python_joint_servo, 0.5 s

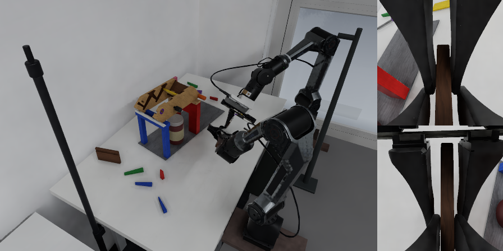R joints 50 88 -54 24 23 -75, 228 28 135, 28 56 -78, 90 14 42, 9. L joints -24 83 -22 63 -44 -8, 233 50 118, 38 -81 -45, -89 -18 -43, 21. Camera -27 787 775, 38 -68 -63, -87 -49 0
right.servo_j([0.875, 1.541, -0.947, 0.417, 0.409, -1.317])
right.gripper.move(0.009)
left.servo_j([-0.422, 1.453, -0.386, 1.107, -0.766, -0.141])
left.gripper.move(0.021)

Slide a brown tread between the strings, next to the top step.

right.servo_j([0.877, 1.537, -0.956, 0.412, 0.417, -1.312])
right.gripper.move(0.000)
left.servo_j([-0.315, 1.352, -0.354, 1.286, -0.797, -0.257])
